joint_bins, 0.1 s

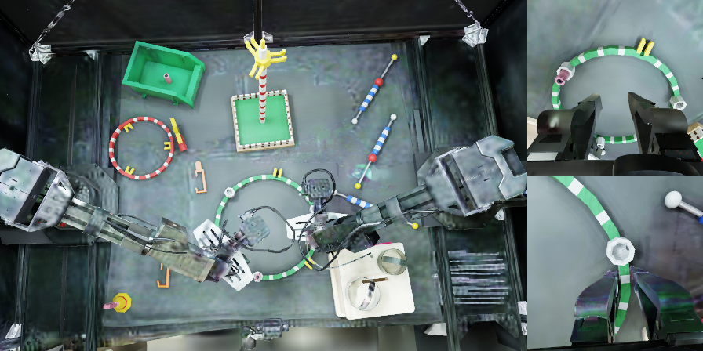R joints 18 19 23 -17 54 119, -69 -123 16, 25 -7 -96, 2 -100 7, 10. L joints -25 10 13 15 59 -69, -131 82 104, 15 -21 -96, 81 59 0, 29. Camera -165 19 1052, 21 -1 -98, -4 -100 0

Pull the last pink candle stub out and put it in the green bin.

128 128 128 128 128 128 0 127 129 126 128 128 129 128
